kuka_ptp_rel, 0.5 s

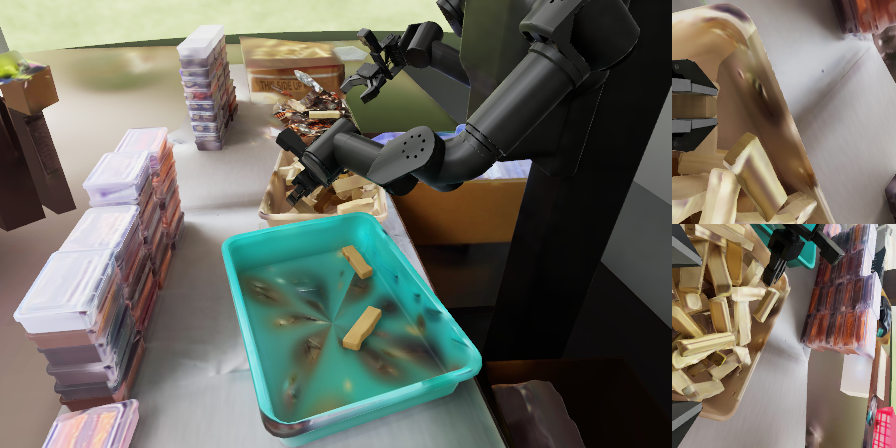R joints 40 -11 -54 -140 -7 45 67, 261 -428 281, 75 33 -58, 39 -92 -2, 107. L joints -42 3 -70 -73 67 43 29, 447 -168 98, 42 -47 -78, -64 -76 12, 21. Camera 468 883 688, -11 -83 -54, -99 13 0

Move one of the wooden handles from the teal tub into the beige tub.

L: PTP_REL {A1 -0.07, A2 -1.20, A3 -0.77, A4 2.90, A5 -1.10, A6 -1.44, A7 -1.61}
L: GRIP(4.9)
